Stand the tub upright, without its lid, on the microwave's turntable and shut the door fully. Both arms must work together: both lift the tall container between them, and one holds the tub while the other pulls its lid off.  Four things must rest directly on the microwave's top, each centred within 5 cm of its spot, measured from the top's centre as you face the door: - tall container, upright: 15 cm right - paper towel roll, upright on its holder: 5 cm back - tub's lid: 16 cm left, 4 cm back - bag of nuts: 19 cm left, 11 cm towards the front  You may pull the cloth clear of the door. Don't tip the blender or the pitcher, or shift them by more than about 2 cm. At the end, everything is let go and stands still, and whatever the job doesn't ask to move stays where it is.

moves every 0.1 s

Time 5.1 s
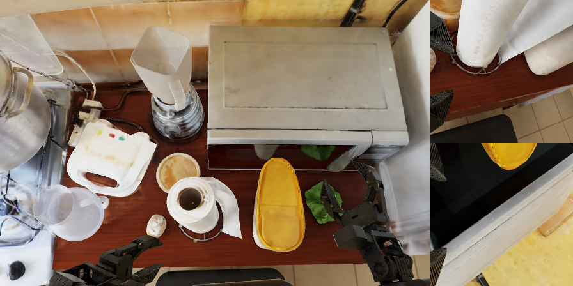C571 R576713303476530592556426538083e609682159 L472738252556578528487541410047e410680152

R485528479503495486494 L553527493512524498482e487518527
R484528477505495486500 L553524497515523496486e492522530
R484530477505494487500 L550520502517520494479
R484532477504494487500 L549517505518518492484
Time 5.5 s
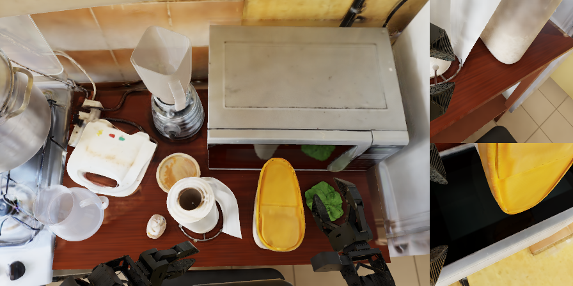C571 R570722295475526593536413533078e610677156 L493747253568568527465563431026e407688163

R485530478504494487500 L546511510520514491479
R484529479504494488500 L544506514522511489485
R487528482504495488500 L541497518523505488482
R488526484504495489500 L537492521523501489489
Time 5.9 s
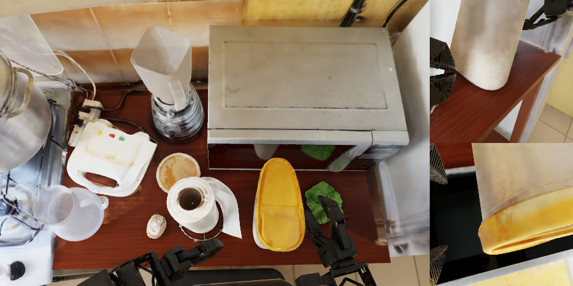C571 R565733287472523593516405528078e610676156 L510748260580546538468587462002e412697168

R490521488504495490500 L534483522522496490500
R492518491503496492500 L530477525520492492500
R494514493503497494500 L522478519513492494500
R495512494502498494500 L516482512508493495500
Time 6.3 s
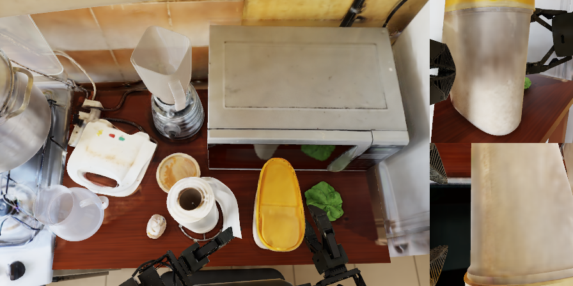C571 R562739284469521593504403523078e610678156 L519741269579528554478596482000e423702166

R497508497501499497500 L508490505505496497500
R499502499 L504497499
hold
hold
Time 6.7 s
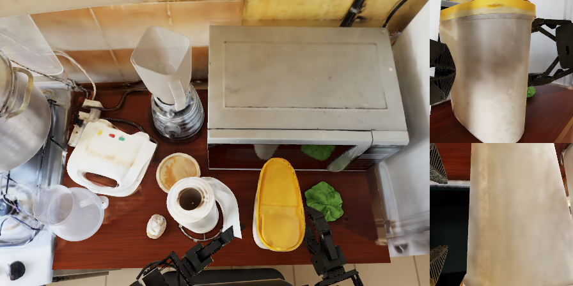C571 R561741283469521593502403522078e609679156 L521738271578524558481597486000e426703164

hold
R489500500 L509503505
R479501500 L519506511
R478500500 L520503512
R484499500 L517501508
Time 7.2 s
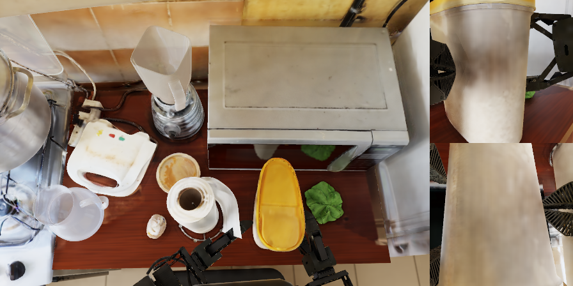C571 R555741282469521593501403522078e606681156 L527740274578524558481597486000e430706167

R488499500 L513501504
R487499500 L513500502e502505508
R486492498 L510491499e497502507
R486485496499497501500 L509482495
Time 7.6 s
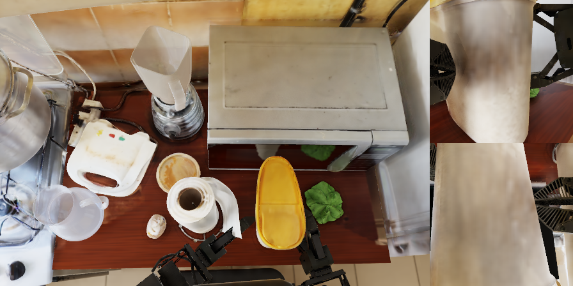C571 R555740284472521594501402522078e604682155 L529742276576526560479597485000e431707169

R487481496500497502500 L508476495500503498500
R487479497501497502500 L509473495500502498500
R487481496500497502500 L508476495501502498500
R487482496500496502500 L508476494501502497500
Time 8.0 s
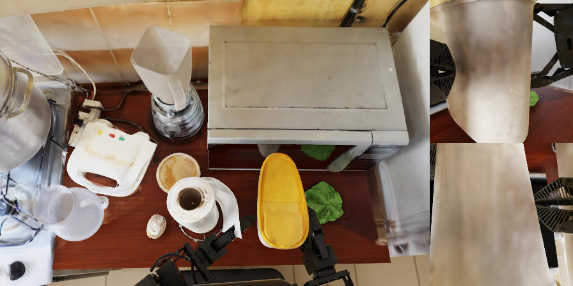C571 R555733284472521594501402522078e605679153 L529734276576526559479596484000e430707169

R486488496500496502500 L507483495501502498500
R486494496500497501500 L507489495501502498500e496500503
R486497496500497501500 L507492495500502498500e496500504
R487497496500497502500 L508492495501503498500
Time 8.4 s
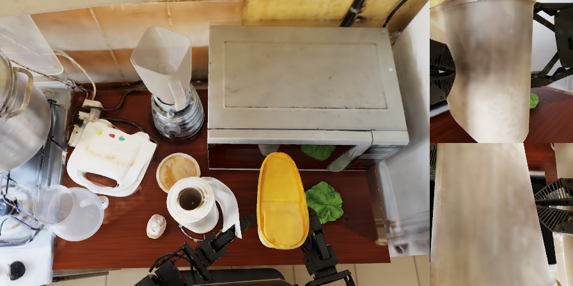C571 R555732283472521594500402522078e606678153 L529733276576527559478596484000e429706169

R487497496500497502500 L508491495501503497500
R487497496500497502500 L508491495501502497500
R487497496500497502500 L508492495501502498500
R487498496500497502500 L508492495501502498500
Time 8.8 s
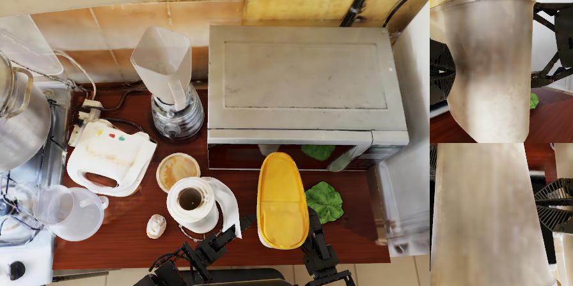C571 R555731283472521594500402522078e606678153 L529733276576526559478596485000e429707169

R487498497500497502500 L509492495500502498500
R487497497500497502500 L509492495500502497500
R487497497500497502500 L508491495501502497500
R487497497500497502500 L508491495501502497500
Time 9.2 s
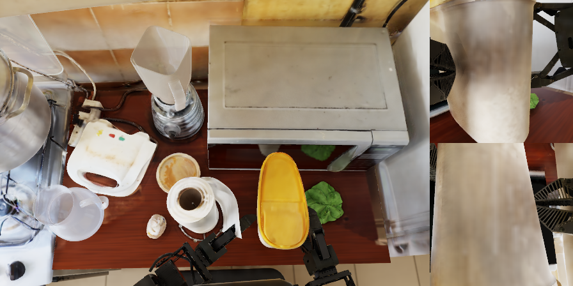C571 R555732283472521594500402522078e606678153 L529733276576527559478596485000e429707169

R487497497500497502500 L508491495501502498500
R487497497500497502500 L508492495501502498500
R485486494500494502500 L507480490502504495500
R484474491500491502500 L505468485503507493500
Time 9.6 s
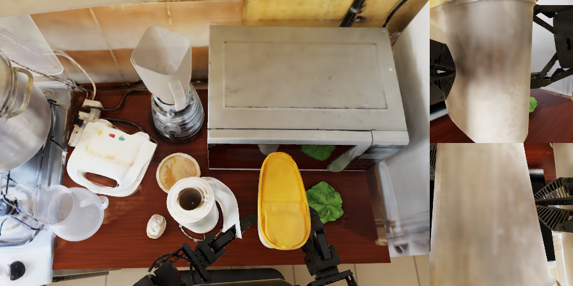C571 R555728283470521593500402522078e608675153 L529729275578524558481597486000e427706169

R483462488500489501500 L504457481504510493500
R484456485499487501500 L503452479505510492500
R488452484499488502500 L508448481505512492500
R493451484500490501500 L512447483504513493500
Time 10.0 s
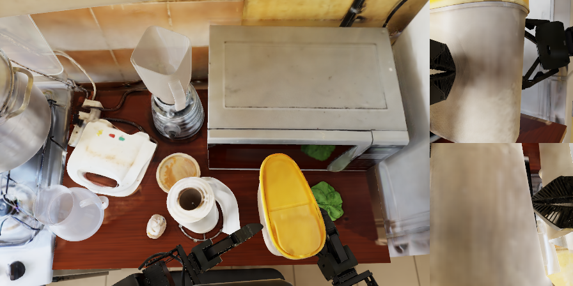C571 R554714280460521589499403523078e617661154 L530714268586514548488599492000e420704171

R499450487500493501500 L516446491504513495500
R503451490500494500500 L519447495504513495500
R505450497500496500500 L521446503504513496500
R506451503500497500500e483473486 L521447509503512497500
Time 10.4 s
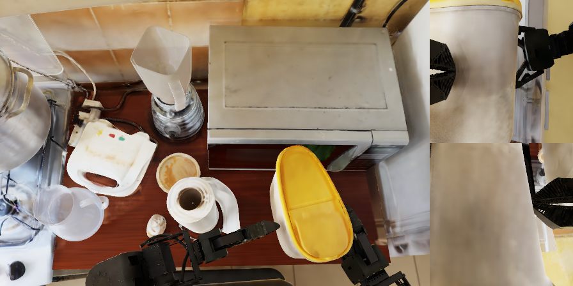C571 R561692279457522588499403524078e617641150 L538693267595509530493600495000e421710190

R506451509501497500500e485488489 L520447516504510497500
R505451513502497499500 L520449520503508498500
R504452518502498499500 L519450525503507498500
R504454522502498499500 L518452528503506499500
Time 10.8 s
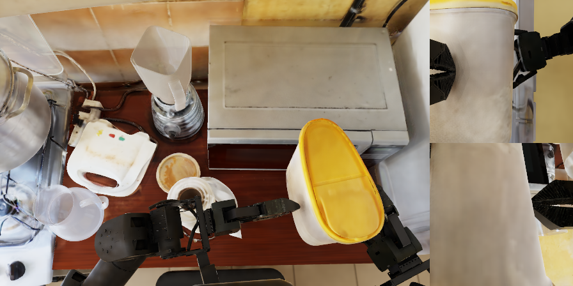C571 R569675287459523588500403525078e615639148 L545675275598507518493600497000e428713215

R503456526503498499500 L518456532502505500500
R503458528503498499500e525523524 L518458534502503500500
R503463531502498499500e530522532 L518462537502501502500
R503464534503498499500 L519465538501500503500e512471557
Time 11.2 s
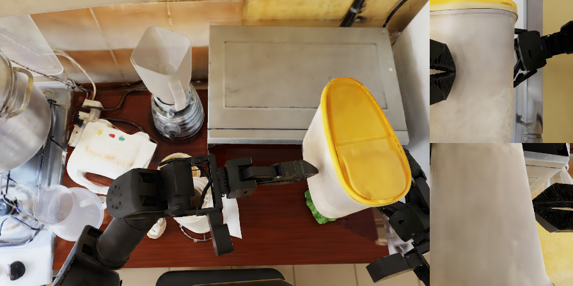C571 R576661300462522590501403525078e624645159 L552660290598510515491600497000e437707238

R504470537503499499500 L519471541501498503500e508467553
R504476538502499499500 L519477543502497504500
R505483539501500500500 L521483544500496505500
R506487540501500500500 L522487545500494505500e512467535
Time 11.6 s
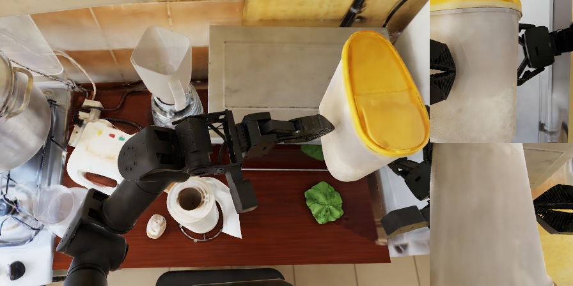C571 R583654317467522592502403524078e635646176 L558653309597516521485599496000e441695255

R507493541501501499500 L522493545500492504500e508468530
R506498541501501499500 L522498545501492504500
R508503540501502500500 L524502542500491503500
R509506539501503500500 L525505541500490501500
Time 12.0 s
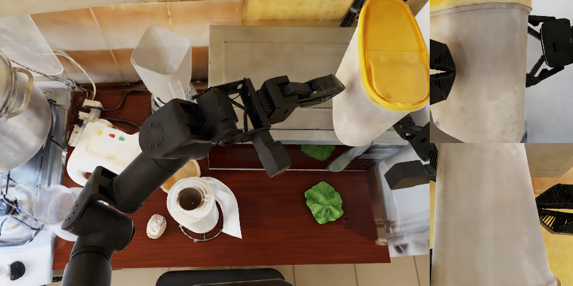C571 R590654333473521594503403523078e640644191 L564654327592521533481598493000e446686264

R510511538500504500500 L526508538500491500500e513479514
R510514537500505500500 L526511538500491500500e512477514
R510516535500505500500 L526514537503490499500
R512518534500505499500 L527515534503489497500
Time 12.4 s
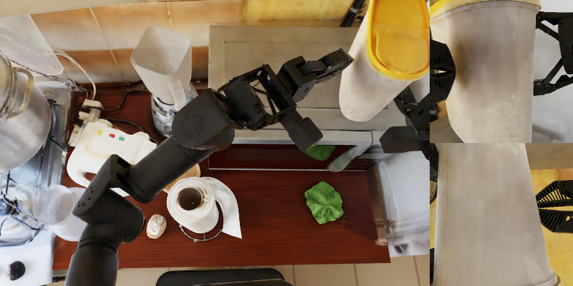C571 R600660351485521597506403522078e641642207 L574660348584518551484598491000e453680268

R510517528500505499500 L525516526502491496500e521491503
R507516523500504500500 L522514521502493496500e513484507
R499515515 L515513511502497500500
R496515508500500500500 L512512500
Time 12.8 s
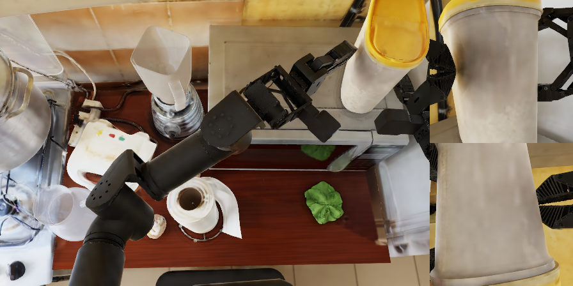C571 R606666359492520598507402521078e641641215 L579667358579514559489599491000e458677270

R492516502 L508512496
R491516500 L507513493e496495503
R495512499 L502510493e491493504
R499508498498497500500 L496504495
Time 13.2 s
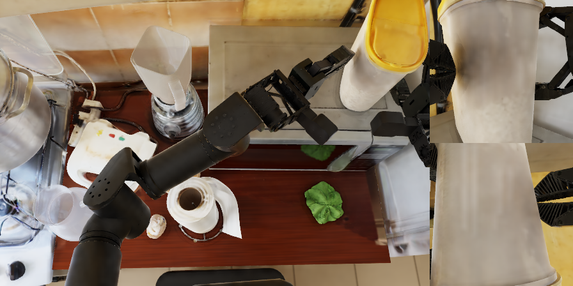C571 R605670359491520598507402521078e640642216 L579671358580514559489599491000e457676270

R504504497 L493498497
R510503497 L492498499
R508502498 L494499501e491495503
R504502499 L498499500e495494503
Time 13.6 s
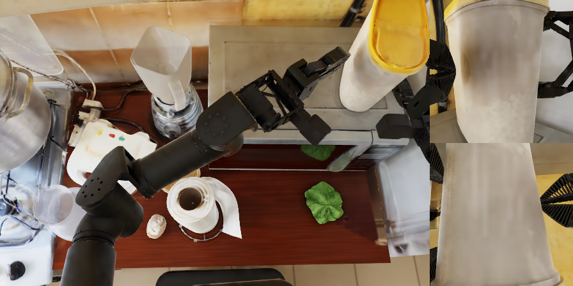C571 R607670359490521597506403521078e641642215 L576671357580514558489599491000e454675271

R501502500 L500498499
R501502500
R501502500
hold
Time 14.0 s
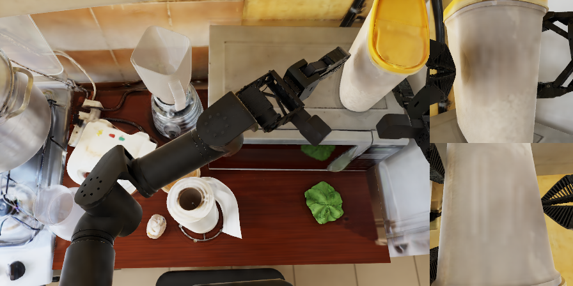C571 R607671359490521597506403522078e641642215 L577671357580514558488599492000e453674271

hold
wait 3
R503500485 L489496493
R507500470 L477492486
R503504453500501503500 L463495481499500498514
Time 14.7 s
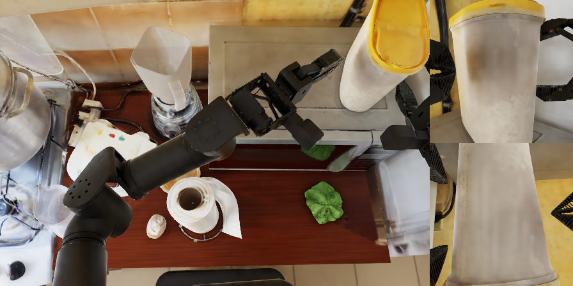C571 R608671350489521597507403522078e641643206 L570668353580514558489599492001e446676269

R497506443500502505500 L455498478497499497507
R492508438500502506500 L448508480495499496507
R492507437500502506500 L448512480495499494500
R490509437499502507500 L446518483494499495508
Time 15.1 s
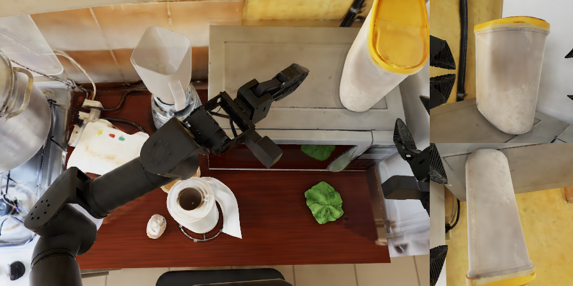C571 R606674329489521597514403522078e638644185 L552670345580512558495599487007e429682262

R491510437499502507500 L447518483493499495507
R483521445494501513491e468502444 L445517484493499496512
R477531452489500519491e470502456 L446518482492500497509
R471532459490498523486 L446518483492499498514
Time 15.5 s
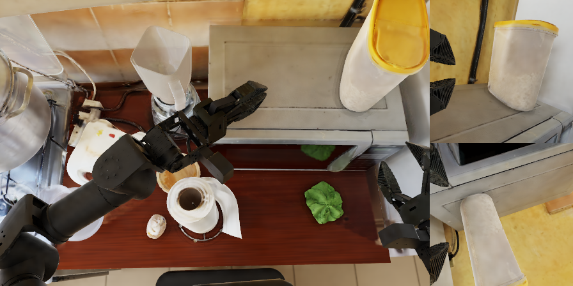C571 R596684304482528594535412533070e626643161 L528677337581513557502597475021e408684246

R471536462490499523490 L447518484492499499510e463499461
R470539462490499523487 L448519482490500500516e465494461
R467538462492499523490 L447521482489499500512
R469540462492499523487 L448523481488498502520
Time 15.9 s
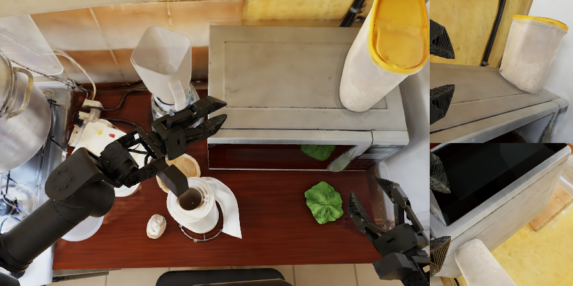C571 R583698288469532589560433545056e620642153 L506685328581521555503592461038e393679231

R467541463492499523491 L450525479486499504515
R466541465493498522488 L453527475485498505522
R462540467494497521491e502516503 L455529475483497505516
R460540470494496520488e504524505 L460534471481496505522e481466471
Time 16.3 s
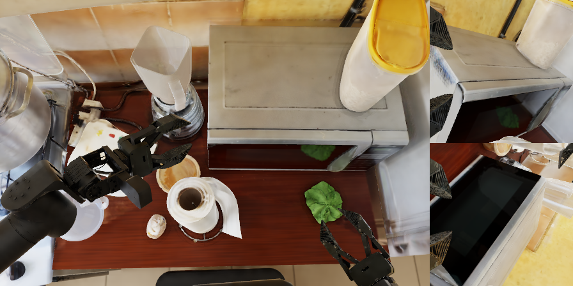C571 R570713275457530585573456552044e620644153 L490694319578535551501582442059e383667219

R458537473495496519491 L463536470481494505516e484464475
R455536476496495517488 L469541466480492504520
R453536478496494516492 L471542466480491504514
R452534482496493514490 L475544463479489502515
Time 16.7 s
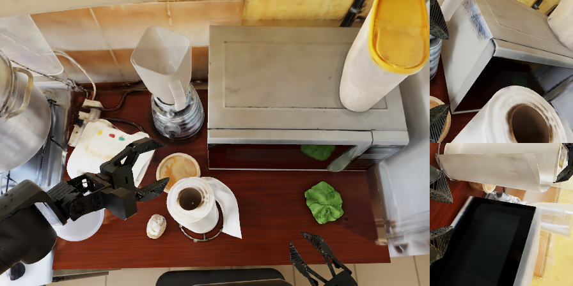C571 R552728262444524579577481560032e622657158 L476709306571553547506562422081e378651210

R451533486497492513493 L477545463480488501510
R449531490498492511493 L479546461481487500509
R448532494499492509500e473550504 L479546462481486499505
R447529498500492507500e468548504 L481547461481485498500
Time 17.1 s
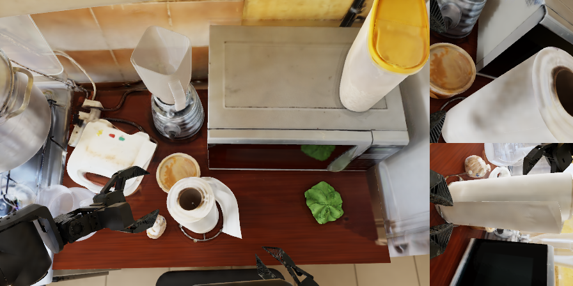C571 R531743254431519570570496571024e616676161 L468727292562564545524539411093e377640208

R447528501500493505500 L481546462482484498500
R446527504500492504500 L482546460483484497500
R445527506500492503500 L482545461484483496500
R449521512501494501500 L483543464486484495500
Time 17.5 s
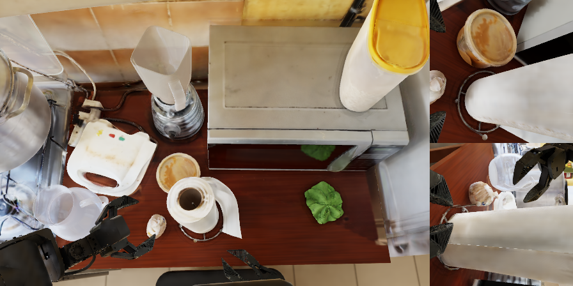C571 R506757252421517559560501580023e602694165 L460746276555571544551514415094e377639207

R453516517502495501500 L484540467487485496500
R466508519 L488531473489488497500
R477503520e479515509 L492521481493492497500
R488500513e487507503 L496511491497496498500
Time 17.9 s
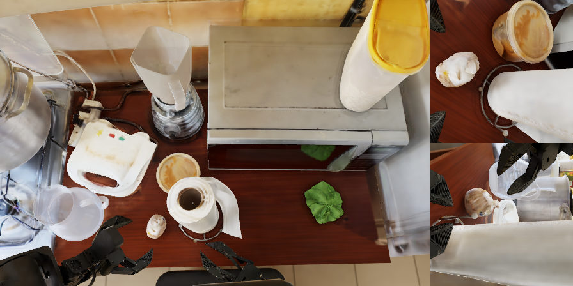C571 R493761257419515556557500582023e593702170 L456757267551574543564501423094e377642206

R497498507 L499505495
R501500503
R501500503
R501500503
R501499503
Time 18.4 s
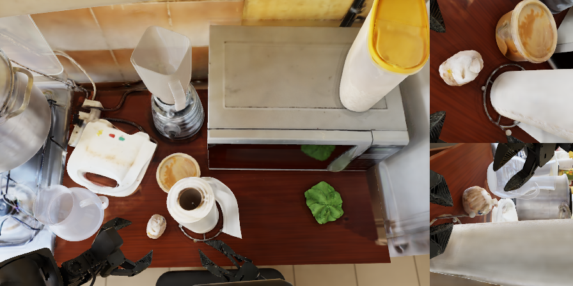C571 R493761258419515556557500582023e591703170 L455758266551574543564500423094e377642206

hold
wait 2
R491501507
R482502513
R480500512
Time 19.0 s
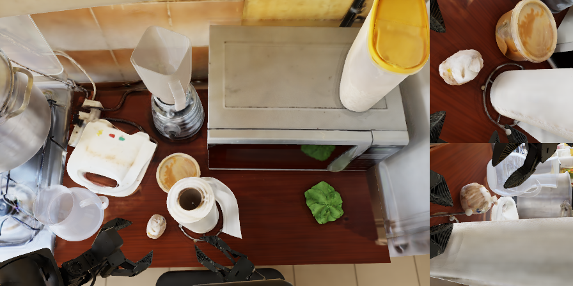C571 R489762262419515557558500582023e589705172 L456758266552574543564500423094e377642206

R484500510
R491501505500500500477
R497500501500500500477e506502507
R499500499500500500486e509500506
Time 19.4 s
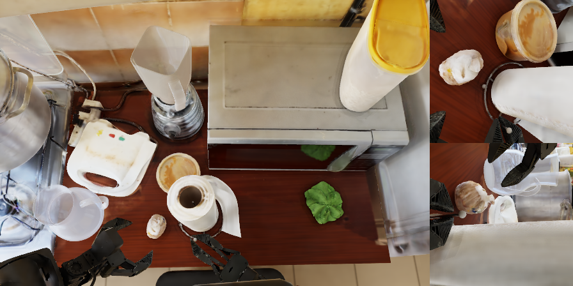C571 R486762264419515557558500582007e587707174 L456758266552574543564500423094e377642206

R500500498500499499494
R499500499500500500494
R500501499500500500494
R502496498501500500494
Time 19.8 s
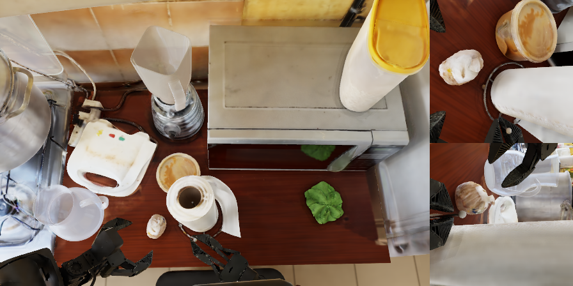C571 R486762263419515557558500582007e588707175 L456758266552574543564500423094e377642206

R505491497502500499494
R506484496e514493497
R506477498503500500494e515492495
R504476497
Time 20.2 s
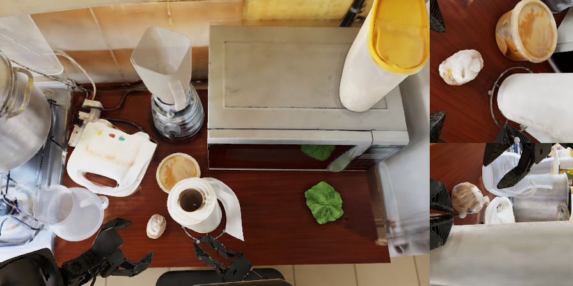C571 R488757262419516557557497582007e593704173 L456758266552574543564500423094e377642206

R504478497
R502485499
R500492500
R500496501
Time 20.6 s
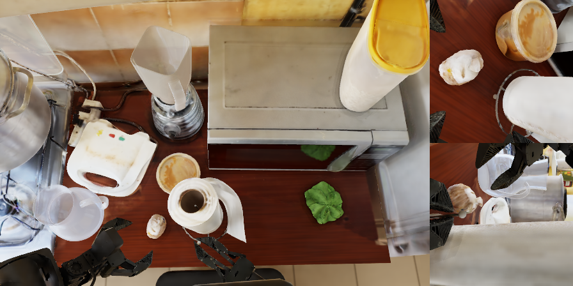C571 R489753261419515557557496582008e595702171 L456758266552574543564500423094e377642206

R500496501
R500496501
R500496501
R500496501
R500497501
hold
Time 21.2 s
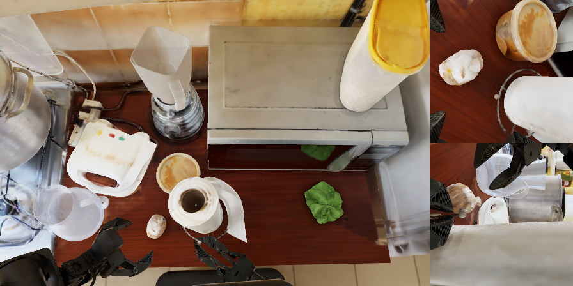C571 R489752261419515557557496582008e595702171 L456758266552574543564500423094e377642206

hold
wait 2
R502487502500498500494
R504475503500497500494
R507462505501495500494
